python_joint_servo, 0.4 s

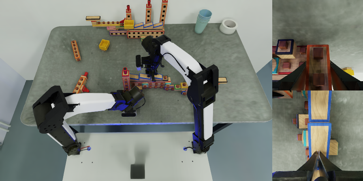R joints 31 117 107 -73 -8 -60, 354 -69 110, -1 17 -99, 100 2 -1, 0. L joints -60 96 53 -18 -39 131, 282 45 63, 71 1 -71, -1 100 1, 32. Camera -125 -9 823, 48 1 -88, -1 -100 -1
right.servo_j([0.543, 2.048, 1.874, -1.281, -0.146, -1.046])
right.gripper.move(0.000)
left.servo_j([-1.040, 1.681, 0.916, -0.315, -0.688, 2.287])
left.gripper.move(0.032)

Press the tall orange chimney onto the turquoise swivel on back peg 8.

right.servo_j([0.544, 2.082, 1.835, -1.285, -0.119, -1.046])
left.servo_j([-1.034, 1.681, 0.921, -0.313, -0.686, 2.294])
left.gripper.move(0.000)
